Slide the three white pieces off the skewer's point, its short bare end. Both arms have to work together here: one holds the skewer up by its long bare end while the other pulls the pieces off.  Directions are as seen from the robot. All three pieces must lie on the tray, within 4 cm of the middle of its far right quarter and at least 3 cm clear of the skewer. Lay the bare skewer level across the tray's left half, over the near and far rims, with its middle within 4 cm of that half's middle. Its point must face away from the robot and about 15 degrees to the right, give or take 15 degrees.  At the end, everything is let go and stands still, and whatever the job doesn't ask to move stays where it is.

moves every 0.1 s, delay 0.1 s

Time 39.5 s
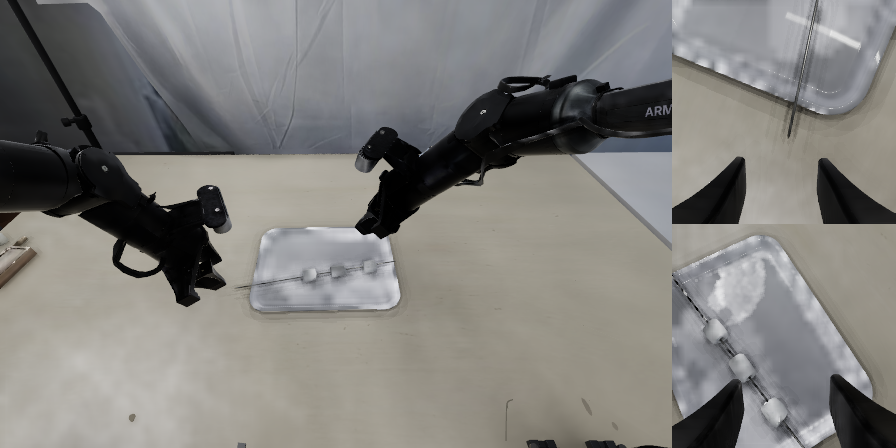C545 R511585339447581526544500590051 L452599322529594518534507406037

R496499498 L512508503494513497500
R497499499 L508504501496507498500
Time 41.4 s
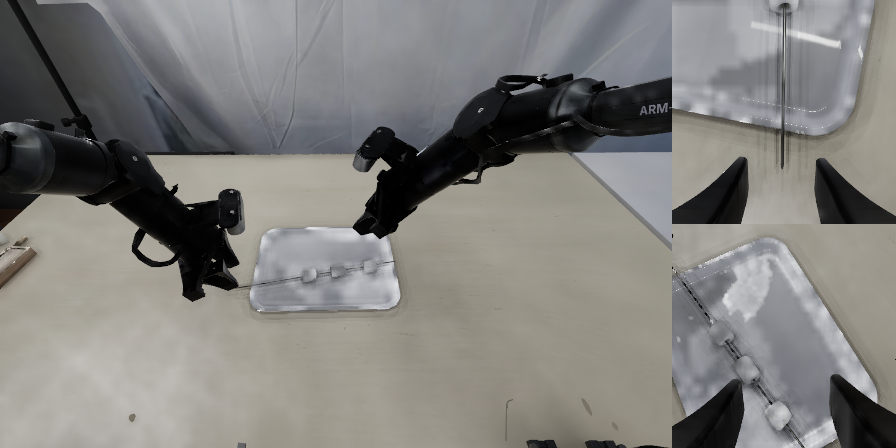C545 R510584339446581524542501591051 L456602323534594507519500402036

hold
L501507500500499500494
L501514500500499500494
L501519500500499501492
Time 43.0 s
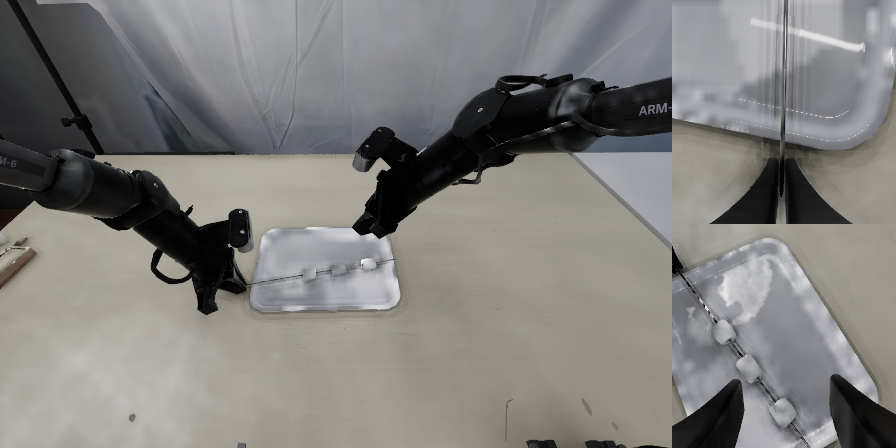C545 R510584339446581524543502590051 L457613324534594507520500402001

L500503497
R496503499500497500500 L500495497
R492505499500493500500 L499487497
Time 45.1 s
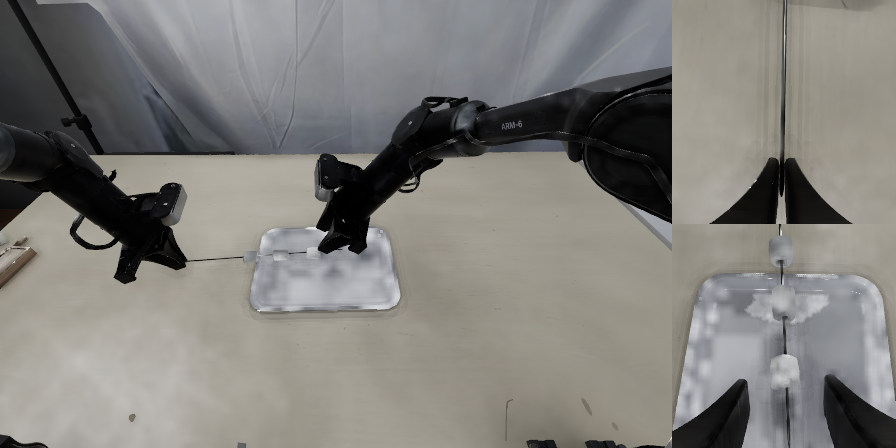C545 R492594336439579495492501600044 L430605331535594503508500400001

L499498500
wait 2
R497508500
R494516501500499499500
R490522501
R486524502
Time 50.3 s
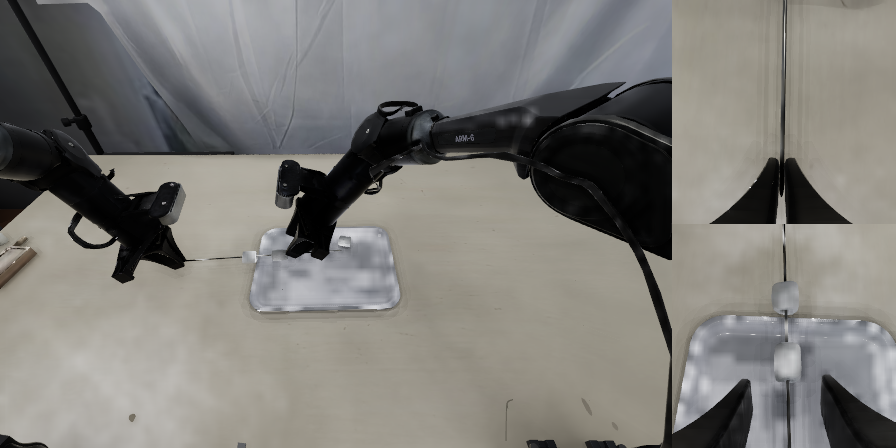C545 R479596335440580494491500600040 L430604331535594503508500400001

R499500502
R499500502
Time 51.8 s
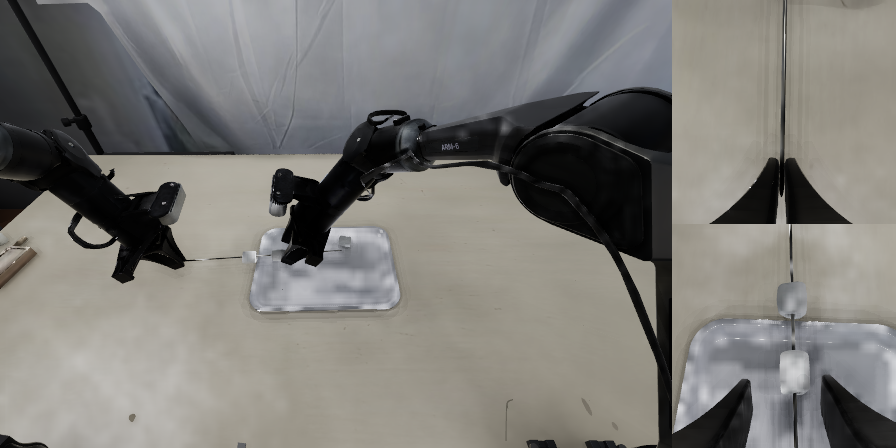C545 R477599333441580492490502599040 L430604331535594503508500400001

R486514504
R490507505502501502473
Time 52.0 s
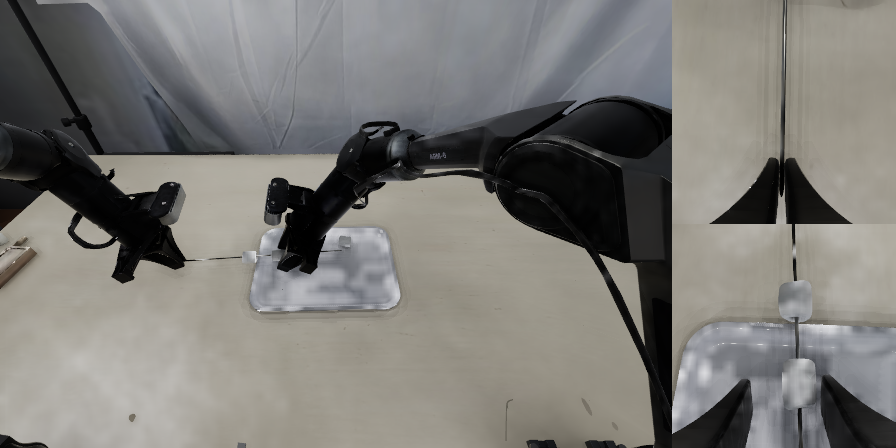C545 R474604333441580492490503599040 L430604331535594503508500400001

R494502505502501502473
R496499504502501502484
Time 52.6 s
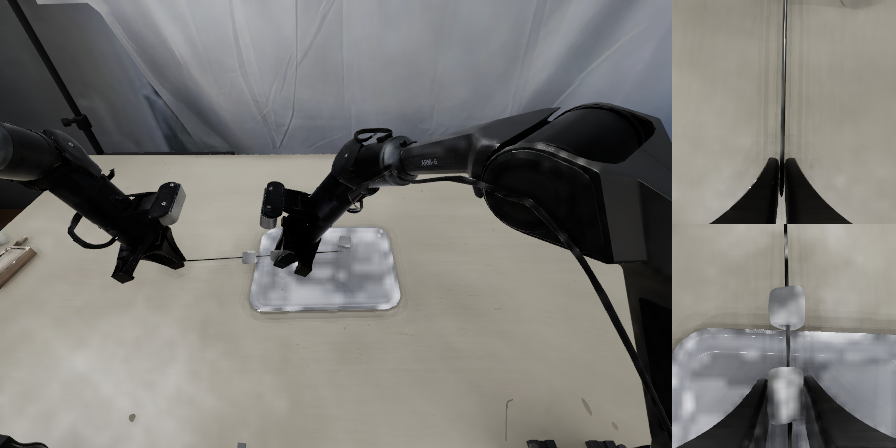C545 R472605334440580493491502600020 L430604331535594502508500400001

R516496504
R530496505
R540495506
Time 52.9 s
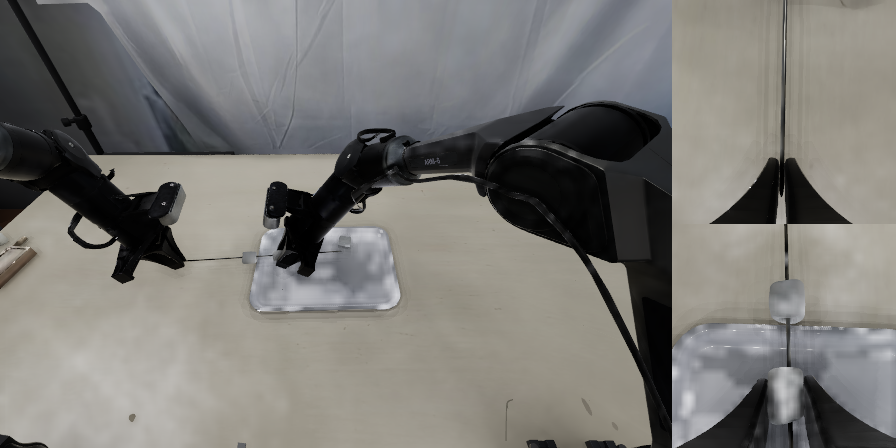C545 R475605334440580493491502600020 L430604331535594502508500400001

R545494506
R545493505
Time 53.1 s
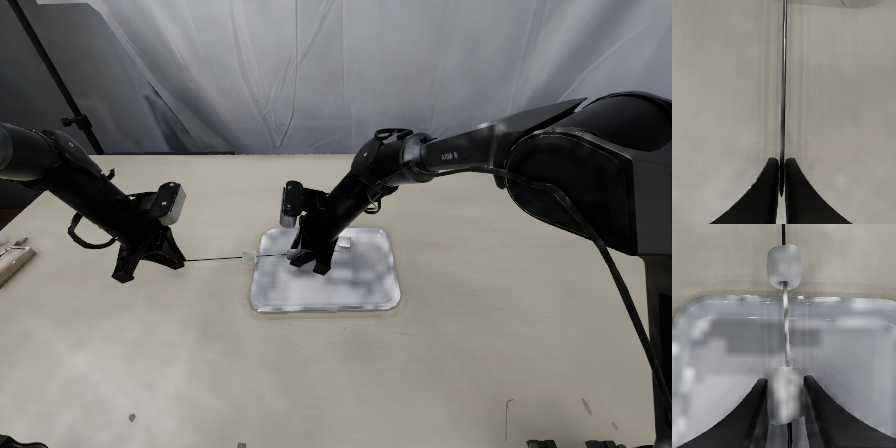C545 R481605335441580494492502600020 L430604331535594503508500400001

R544493504
R544494504
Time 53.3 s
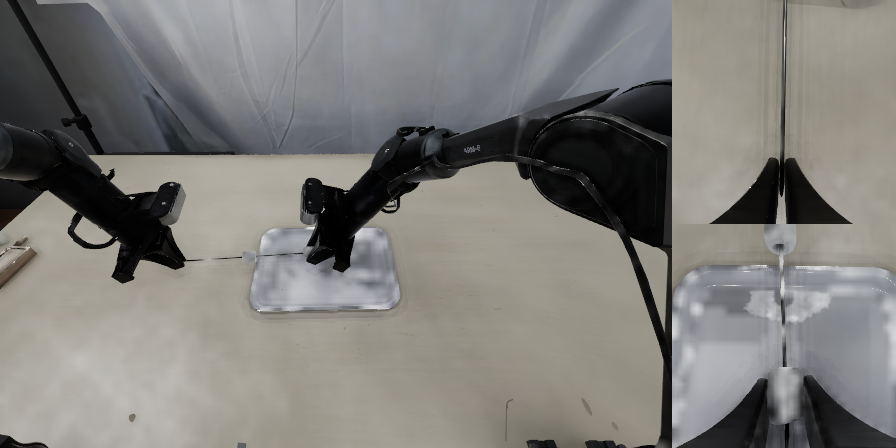C545 R489605336441580494492502600020 L430604331535594503508500400001

R544494504
R544494503
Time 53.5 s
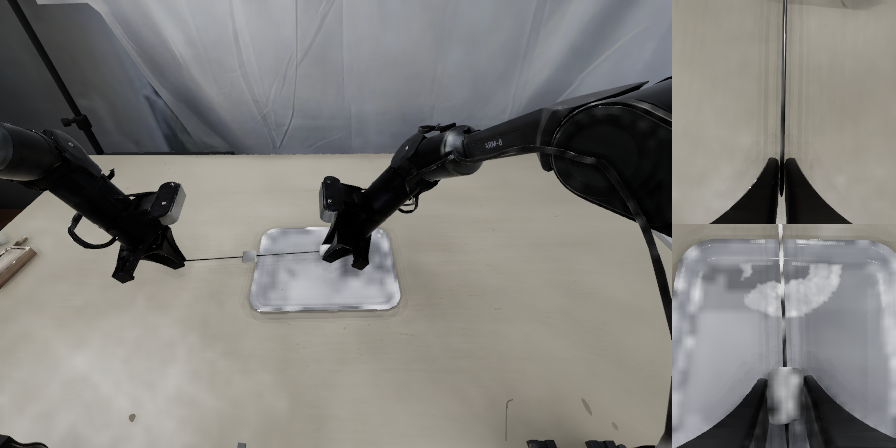C545 R496605337440580494492502600020 L430604331535594503508500400001

R542495508501503501500
R540495513501506501500
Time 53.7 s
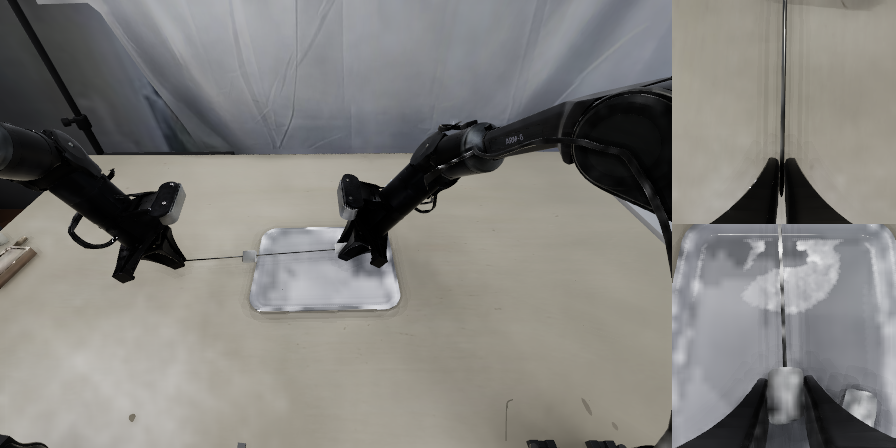C545 R503604337440580494493502600020 L430604331535594503508500400001

R530497525501514500500
R522499534501521500500
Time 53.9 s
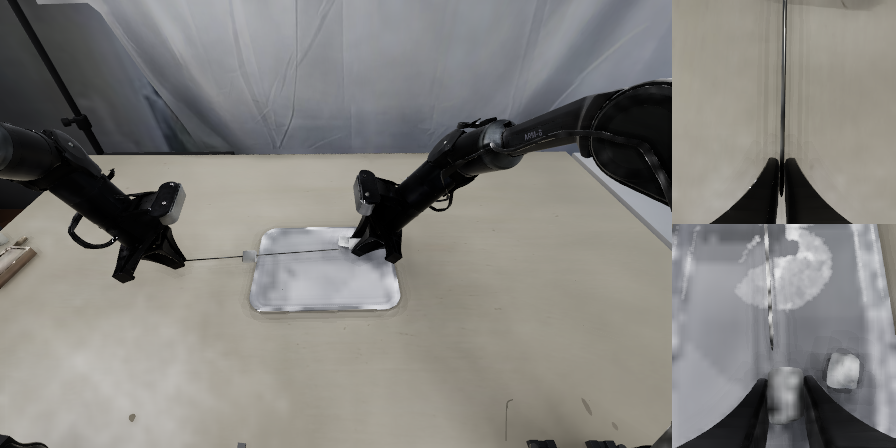C545 R508604340440580497497502600020 L430604331535594503508500400001

R514504534501521500500
R511508534501520500500
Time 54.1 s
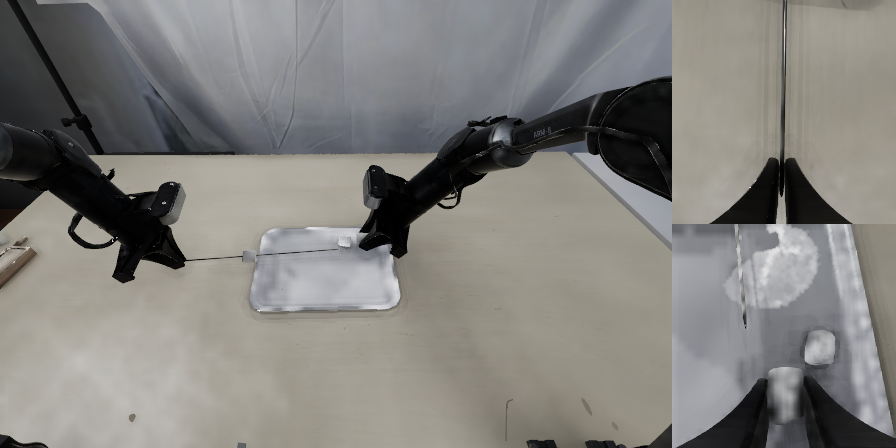C545 R511604344440580502505502600020 L430604331535594503508500400001

R508512525501514501500
R506515517501510501500
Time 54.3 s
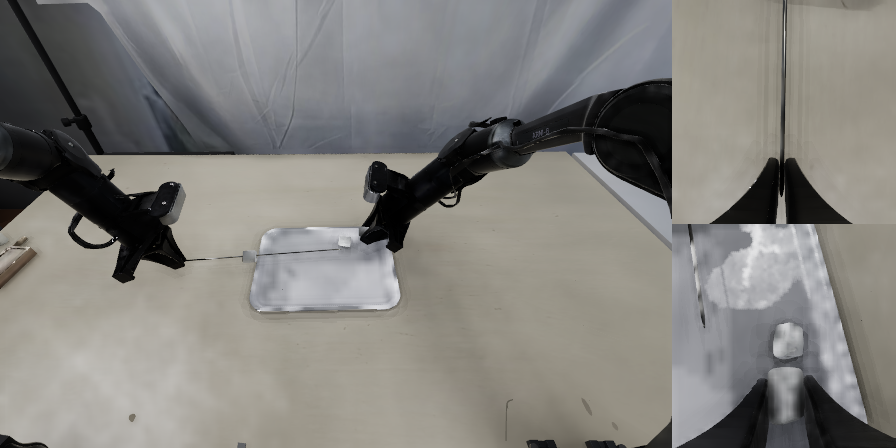C545 R512605349441580508515501599020 L430604331535594503508500400001

R505516511501507501500
R504516508501504500500
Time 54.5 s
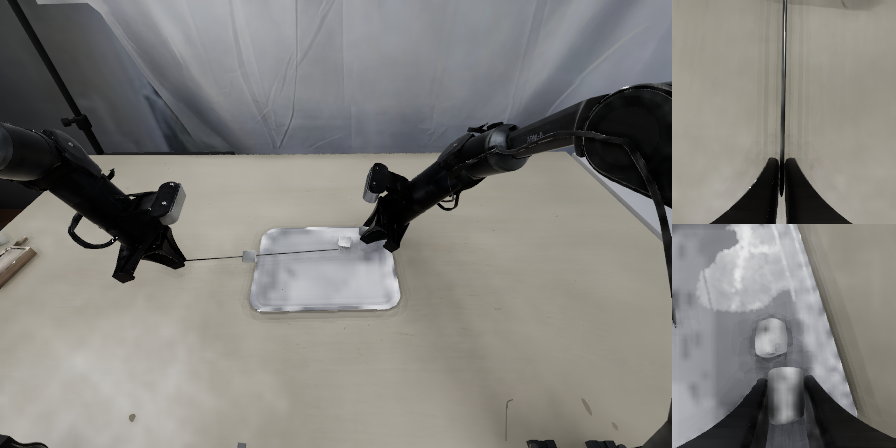C545 R513608351441580510519502598020 L430604331535594503508500400001

R504512505501503500514
R505507503501502500514
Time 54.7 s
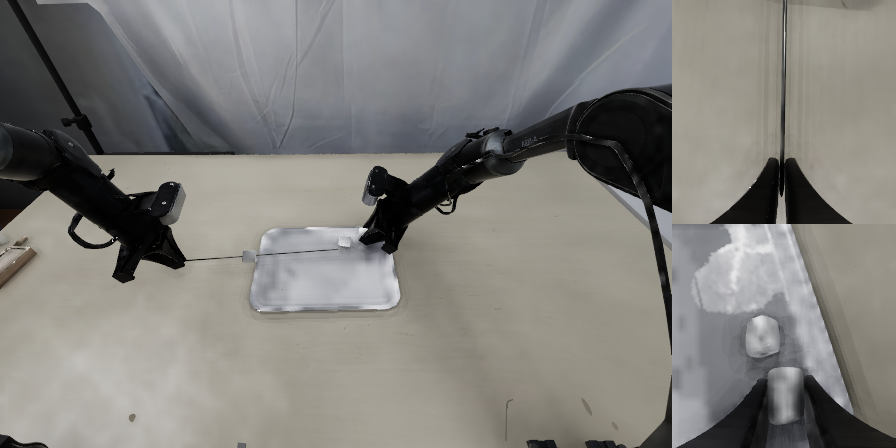C545 R513610352441580511520502598021 L430604331535594503508500400001

R504503502501502500510
R504502502
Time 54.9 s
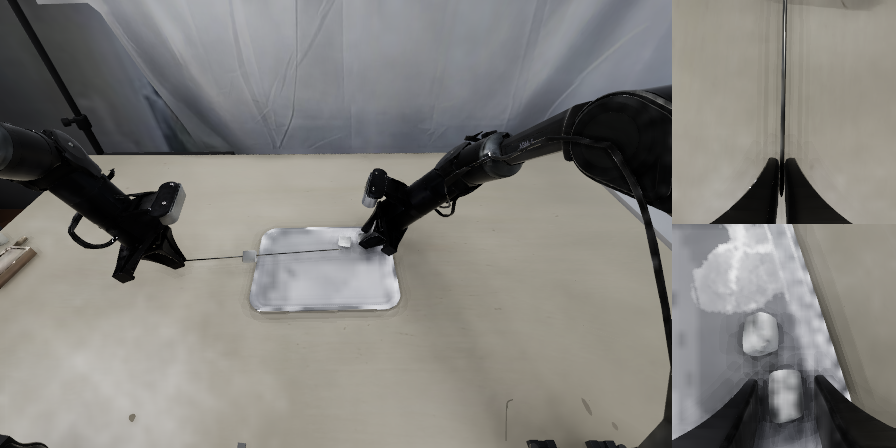C545 R513611352440580511520501598032 L430604331535594503508500400001

R505503502
R505503502
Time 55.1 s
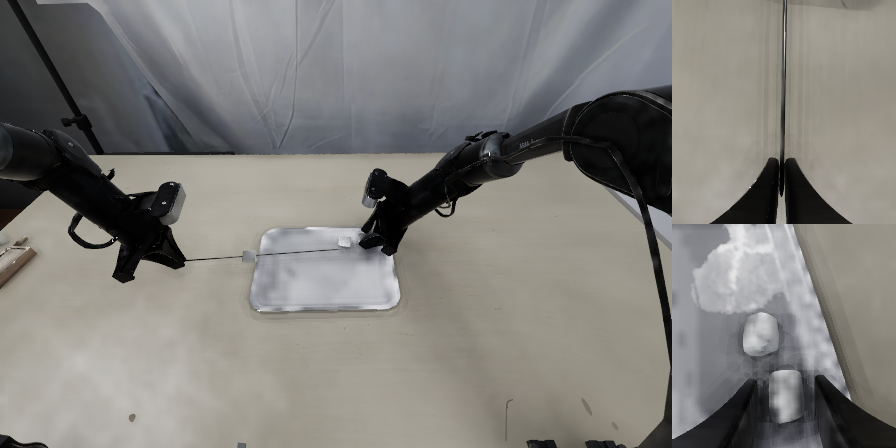C545 R513611352440579511520501598033 L430604331535594503508500400001

R506493502
R507483502
R502465499500501499500
R495448495501499500500
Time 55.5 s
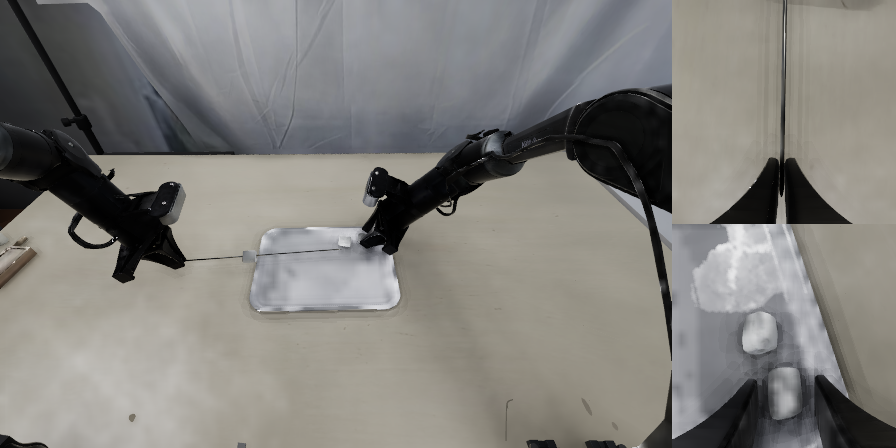C545 R513609352441580512521501598033 L430604331535594503508500400001

R472455487501495501500
R451471480501491501500
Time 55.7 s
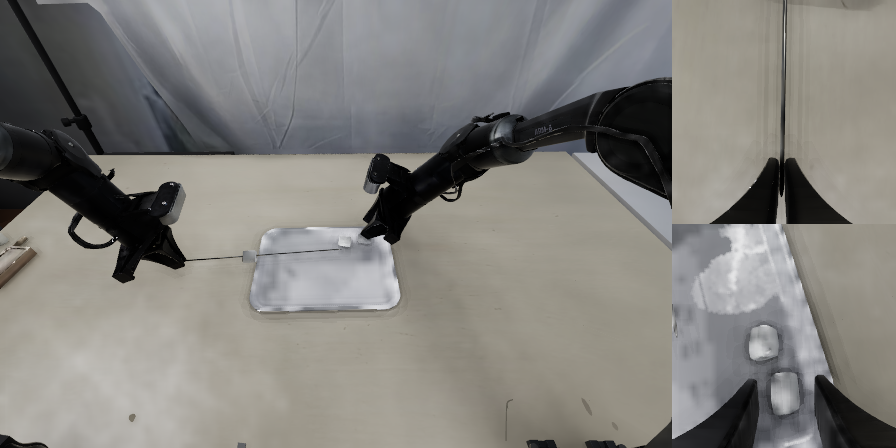C545 R512601352441580512521501598033 L430604331535594503508500400001

R437487474500488500505
R432494472499488500505
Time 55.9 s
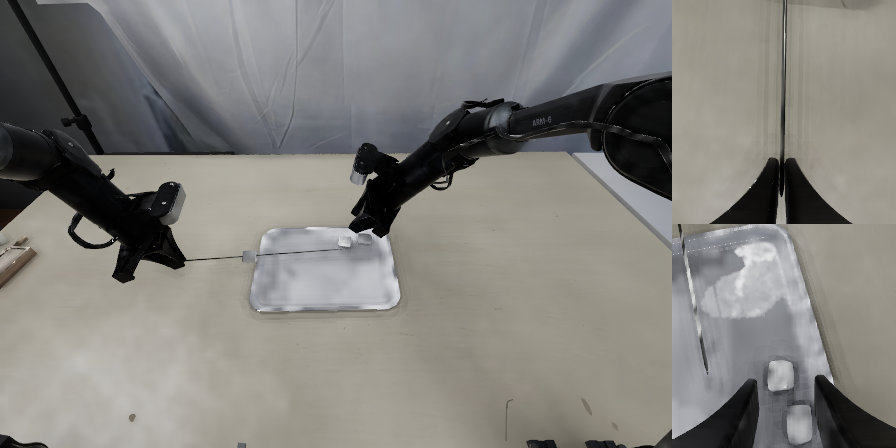C545 R504597349440580510516500599034 L430604331535594503508500400001

R433497473499488500505
R434500475499489500500
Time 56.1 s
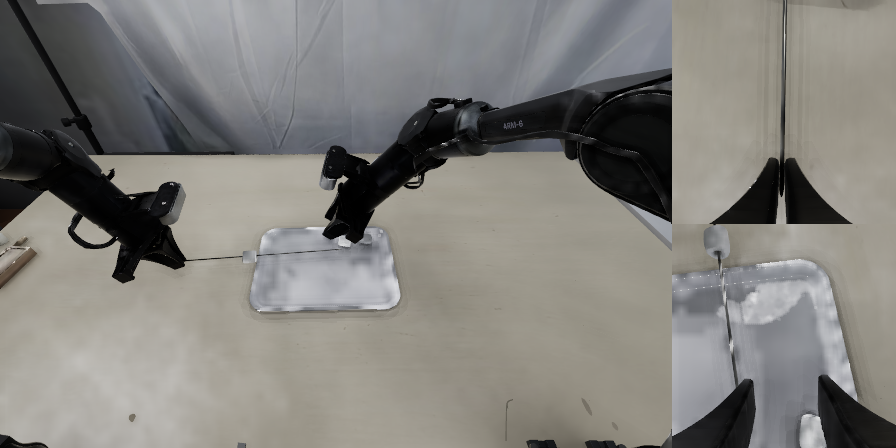C545 R492596344440579505508500600037 L430604331535594503508500400001

R438501477499489500500
R440501477499490500500
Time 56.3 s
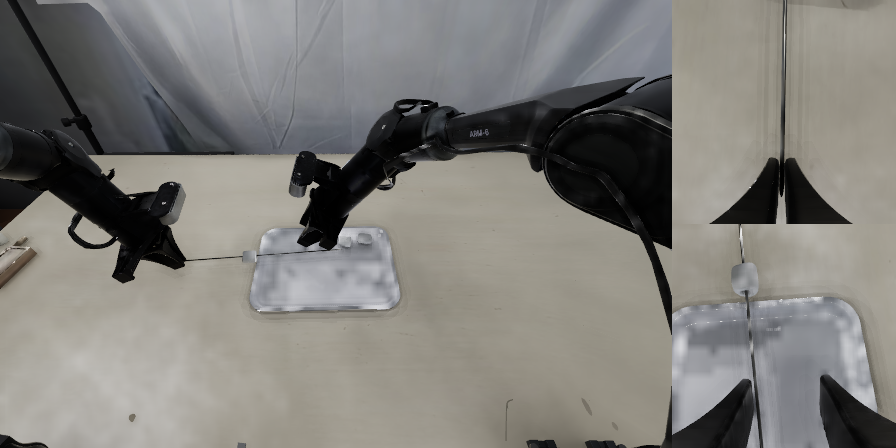C545 R481596340439579501501500600039 L430604331535594503508500400001

R454500482500492500500
R466500486500495500500
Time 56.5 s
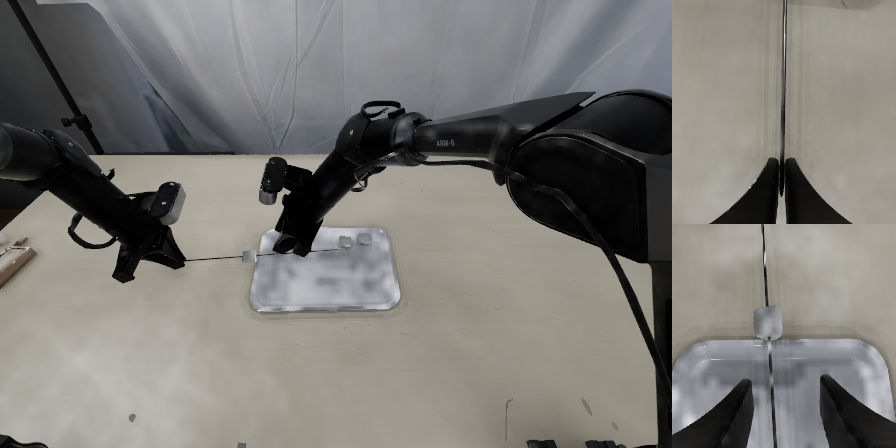C545 R471596336439579497495500600039 L430604331535594503508500400001

R483500493
R494500498
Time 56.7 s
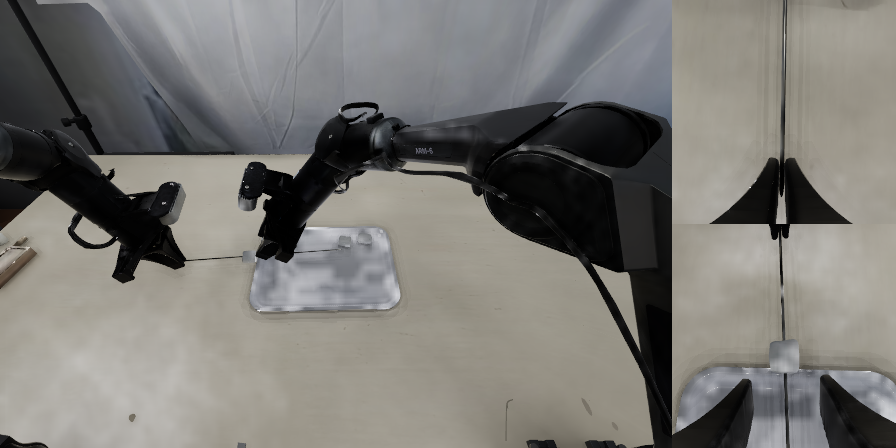C545 R466596334439579495492500600039 L430604331535594503508500400001

hold
hold
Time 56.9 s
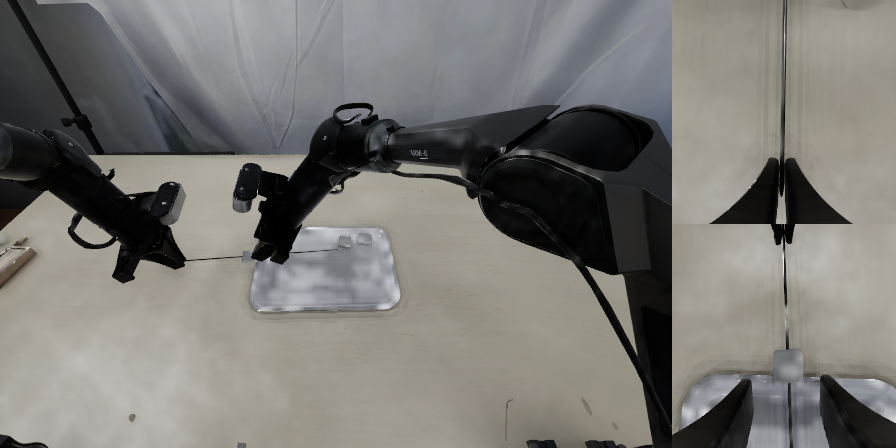C545 R465596333439579495492500600039 L430604331535594503508500400001

hold
R496506501
R492512502
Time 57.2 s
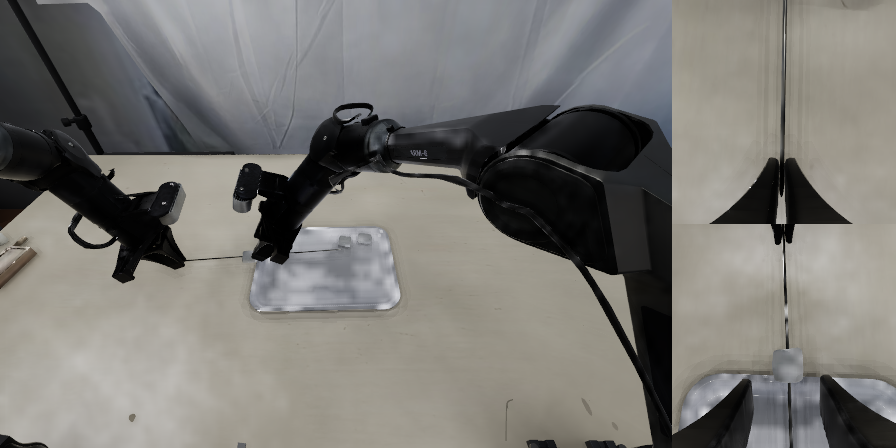C545 R465596333440579495492500600039 L430604331535594503508500400001

R488516501
R486518500
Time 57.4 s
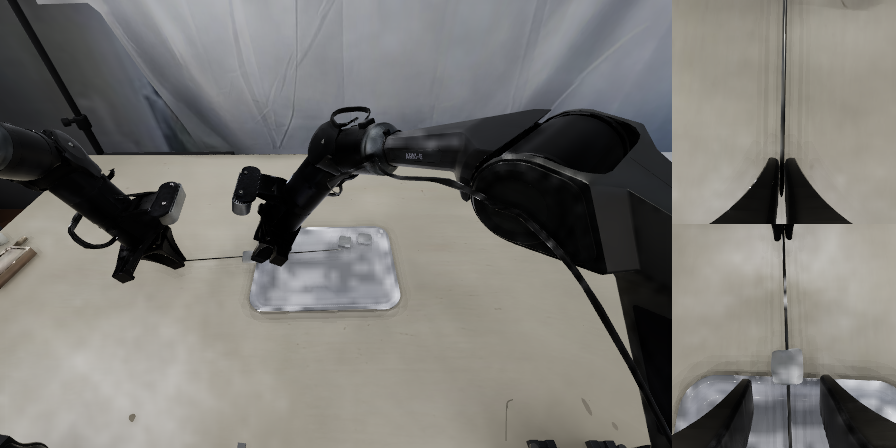C545 R464599333440580494491501600039 L430604331535594503508500400001

R485515500
R486512503
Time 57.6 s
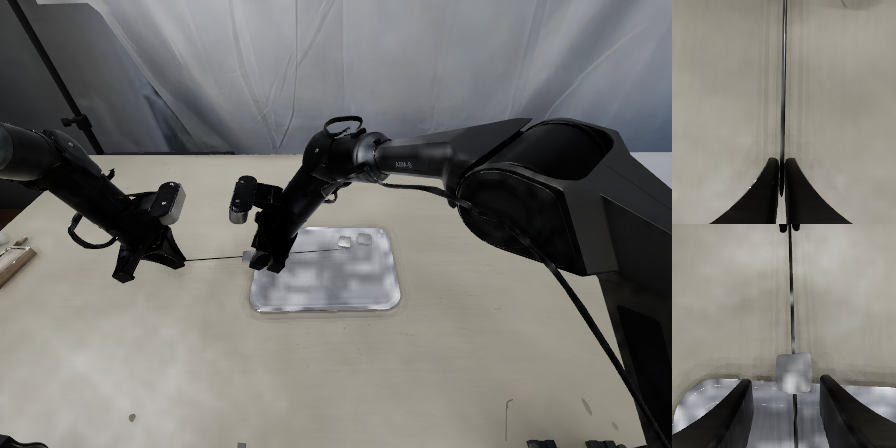C545 R463602332441580492490502599039 L430604331535594503508500400001

R489506504501501502474
R493501504501501502474
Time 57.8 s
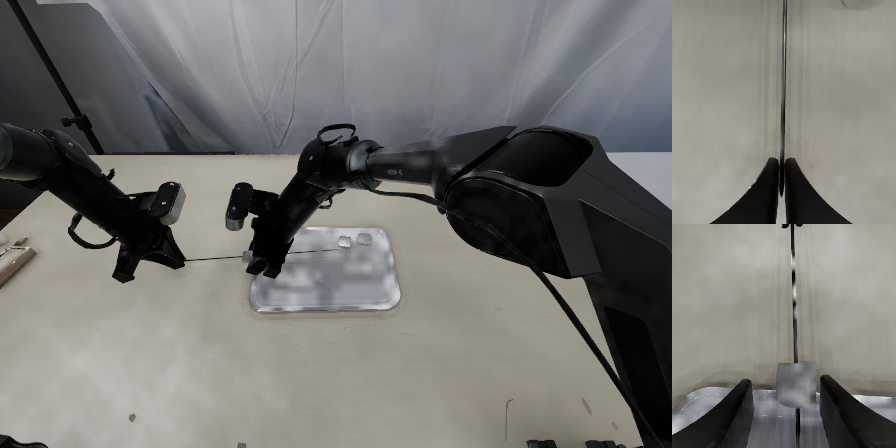C545 R461605332441581492490502599034 L430604331535594503508500400001

R496498503501501502485
R497498502501501501492
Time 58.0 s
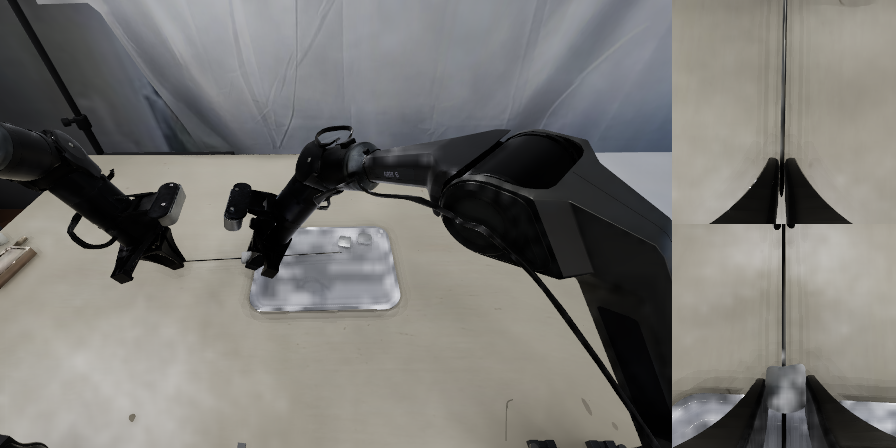C545 R460605333441580493490501600021 L430605331535594502507500400001

R497498501501501501492
R497498501500501501492
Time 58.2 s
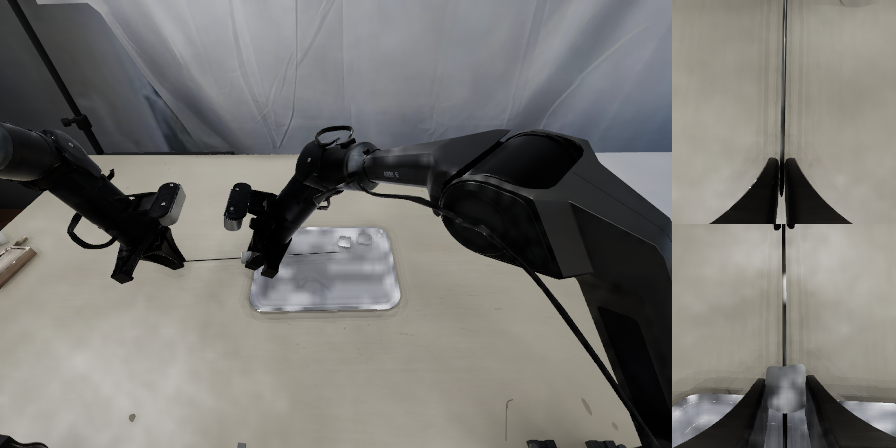C545 R460605333441580493490501600021 L430605331535594502507500400001

R506497501
R514496502
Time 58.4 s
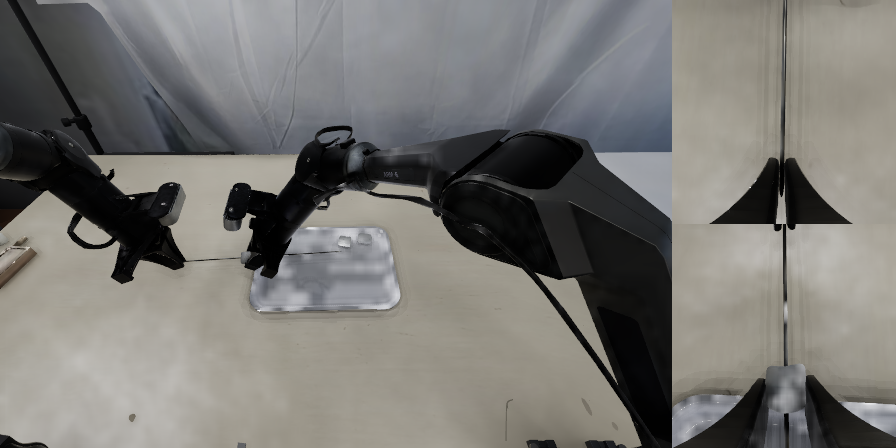C545 R460605333441580493490501600021 L430605331535594502508500400001

R527495504
R537494506
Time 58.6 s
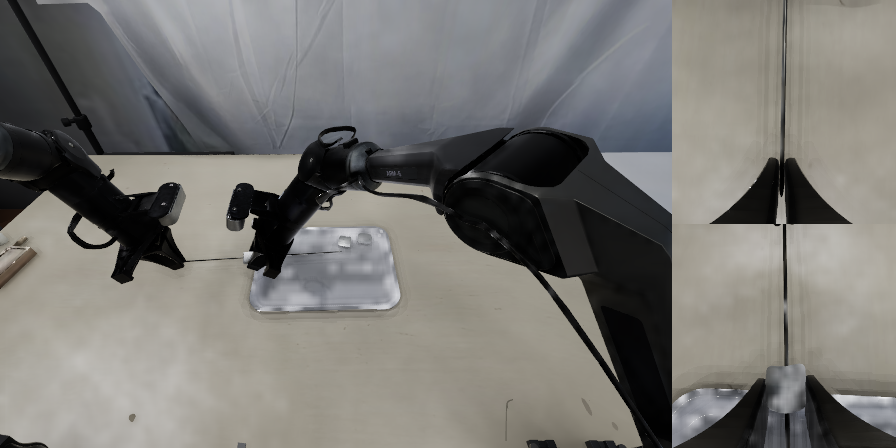C545 R462605333441580493491502600021 L430605331535594502507499400001

R541494507
R542494507
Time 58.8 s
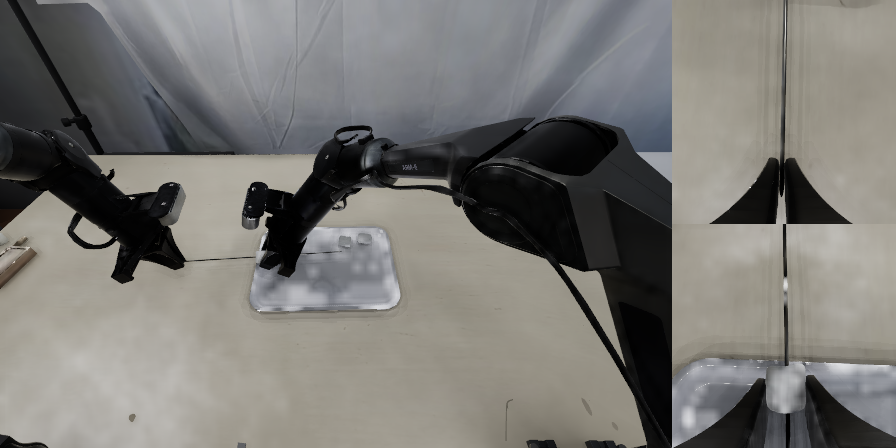C545 R468605333441581493491502600021 L430604331535594502508500400001

R542493506
R542493505
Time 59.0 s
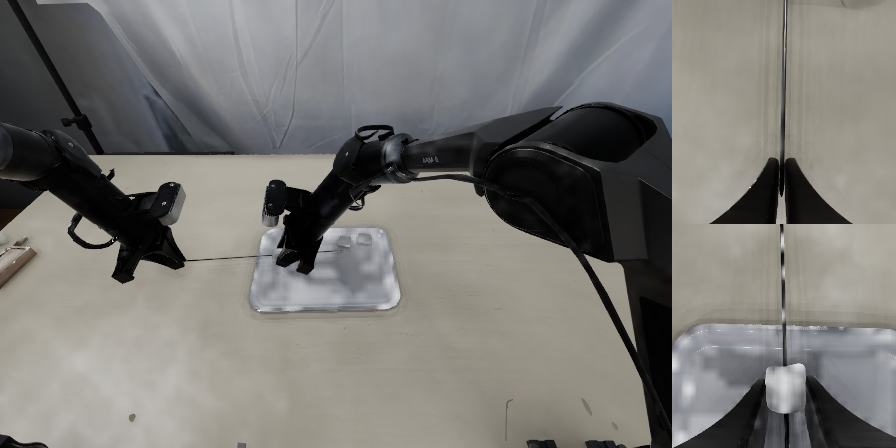C545 R475605335441581493491502600021 L430604331535594503508500400001

R542494504
R541494503
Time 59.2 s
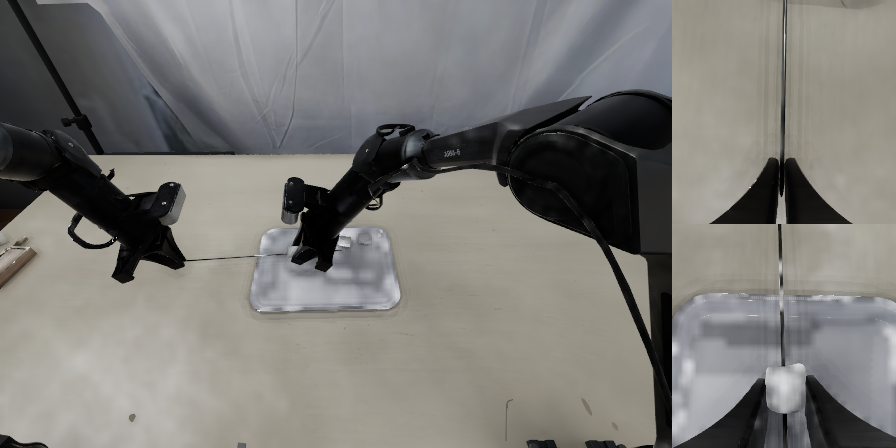C545 R480604335441580494492502600021 L430604331535594503508500400001

R541494503
R541494503501500501490
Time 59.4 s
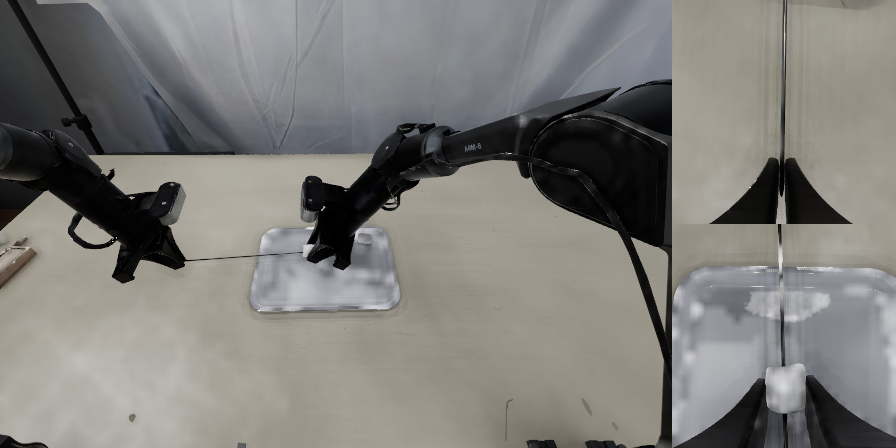C545 R489604336441580494492502600021 L430604331535594503508500400001

R542494503
R542494503
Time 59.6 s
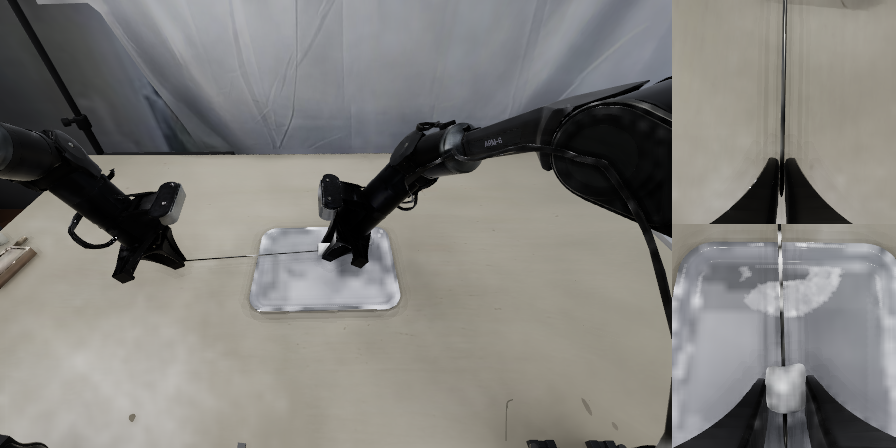C545 R495604337441580494492502600021 L430604331535594503508500400001

R540495505501503501490
R537497506501507501490
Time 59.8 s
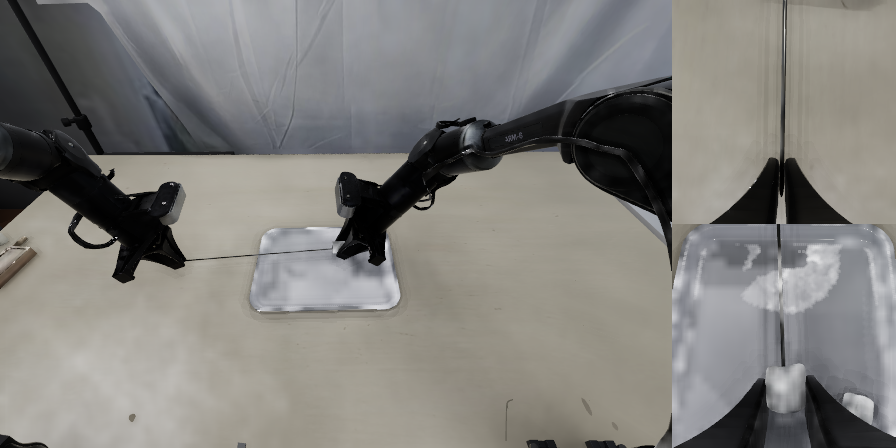C545 R502603338440580494492502600021 L430604331535594503508500400001

R524500510501515501490
R512502513501521501490
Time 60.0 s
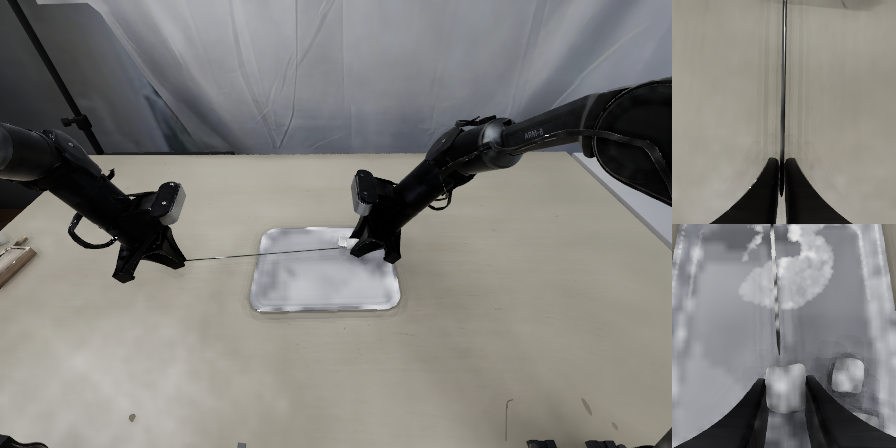C545 R508603338440580496496502600021 L430604331535594503508500400001

R504506515501522501490
R501509514501520501490
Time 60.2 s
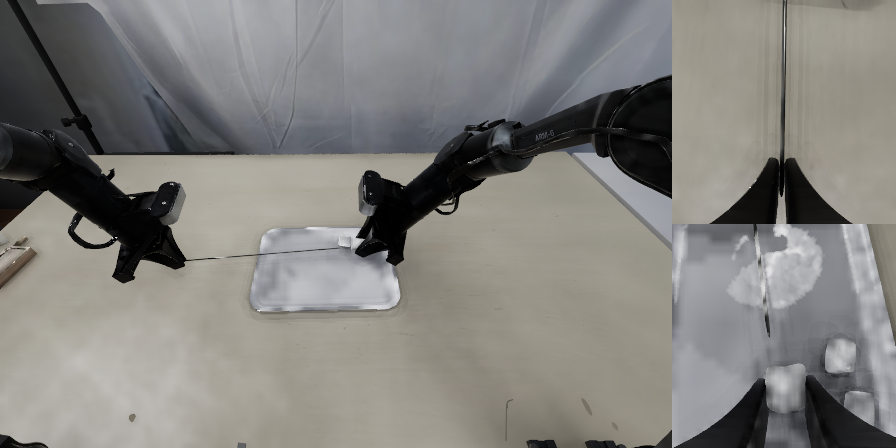C545 R509604340440580502506502600021 L430604331535594503508500400001

R500512509501514501490
R499514506501509500490
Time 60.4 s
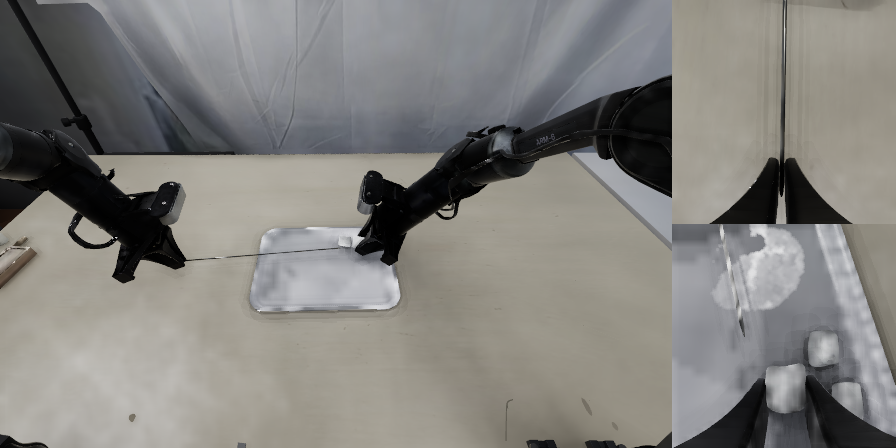C545 R509606342440580508516502599021 L430604331535594503508500400001

R500516503501505500490
R500518501
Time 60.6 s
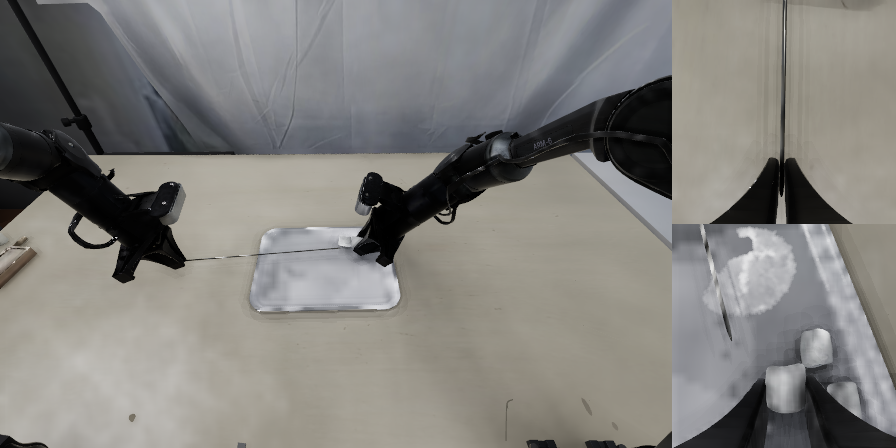C545 R509607343441580511521501598021 L430604331535594503508500400001

R501513500501501499514
R501508500501501499513
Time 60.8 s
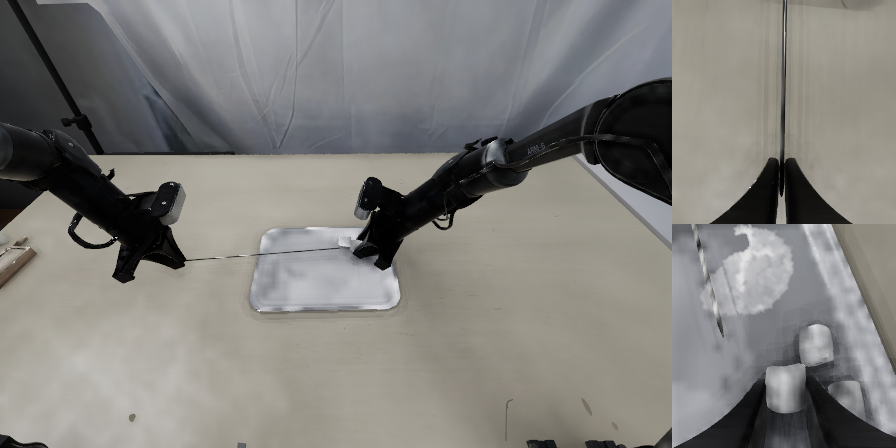C545 R509610343441580512521501598022 L430604331535594503508500400001

R501504500500501499509
R501504499
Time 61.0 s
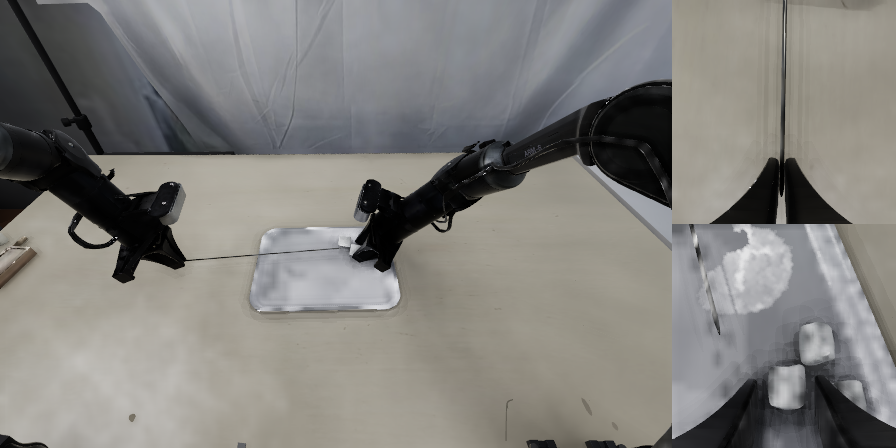C545 R509610343441580512521501598033 L430604331535594503508500400001

R501503499
R501503499
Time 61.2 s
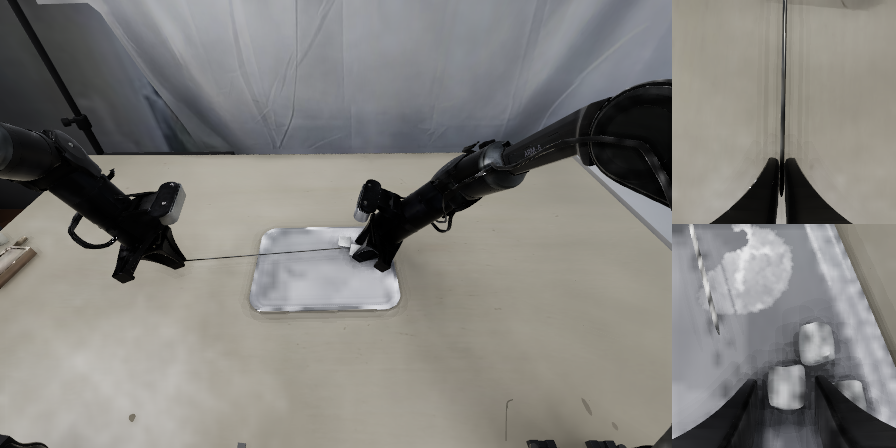C545 R509610343441580512521501598033 L430604331535594503508500400001

R501503500
R501503499
R501503499
R501503499
R501503499
R501503499
R501503500
R501502500
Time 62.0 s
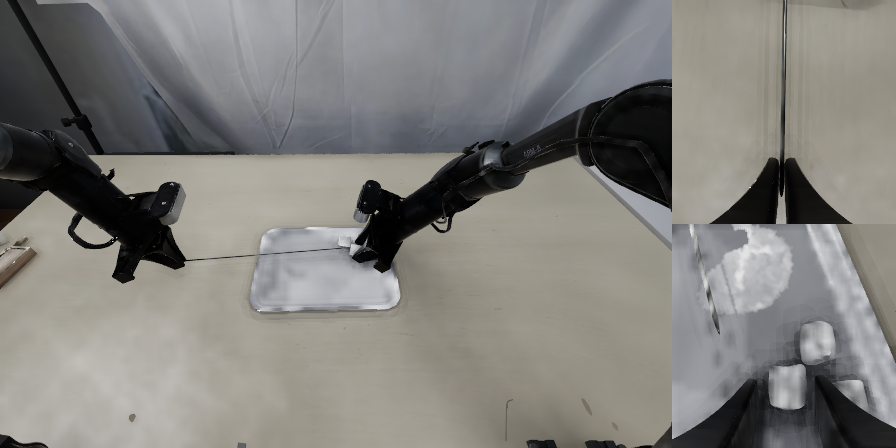C545 R509611343441580512521501598033 L430604331535594503508500400001

hold
hold
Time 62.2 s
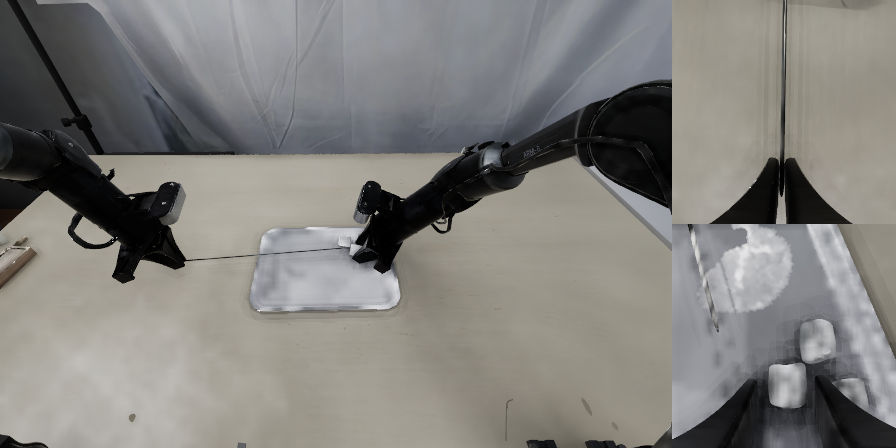C545 R509611343441580512522501598033 L430604331535594503508500400001

hold
R502491500
R503481499
R507460498 L504500497500497500499
